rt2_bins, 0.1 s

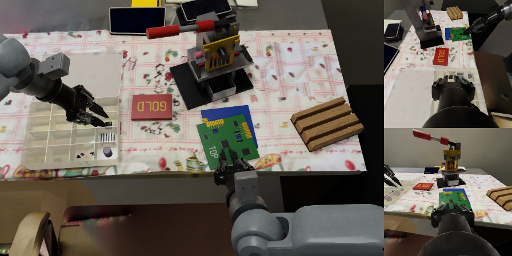R 499 -100 16, 84 5 -54, 4 -100 -1, 16. L 596 201 37, -1 -50 -87, -100 0 1, 27. Camera 111 13 876, 47 -3 -88, -7 -100 0

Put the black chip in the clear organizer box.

0 135 130 132 127 138 130 115 127 128 137 128 128 128 189
